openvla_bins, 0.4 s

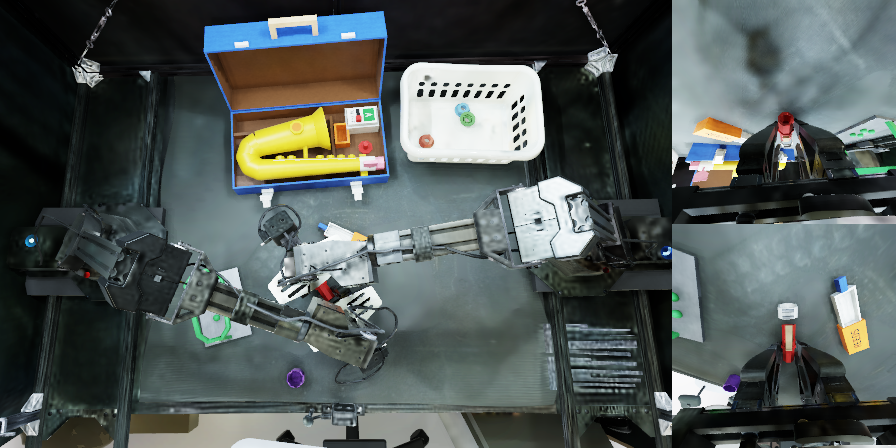R -43 104 807, -2 21 98, 80 -58 14, 25. L -17 141 825, -25 -17 95, -81 57 -11, 22. Camera 860, -2 -22 -98

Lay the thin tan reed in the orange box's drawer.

128 128 129 128 128 128 104 128 128 128 128 128 128 0
